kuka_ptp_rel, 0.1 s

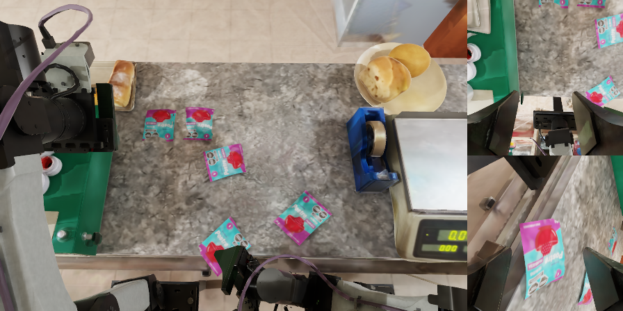R joints 79 72 8 32 -6 -64, 72 60 47, 6 85 -52, 53 42 74, 84. L joints 12 84 111 -86 4 10, 275 282 330, 51 2 -86, 1 -100 -2, 63. Camera 60 40 800, 36 1 -93, 1 -100 -1

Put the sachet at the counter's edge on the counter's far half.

R: PTP_REL {A1 -0.77, A2 4.21, A3 0.07, A4 2.84, A5 -1.13, A6 -0.82}
R: GRIP(83.9)
L: GRIP(64.1)
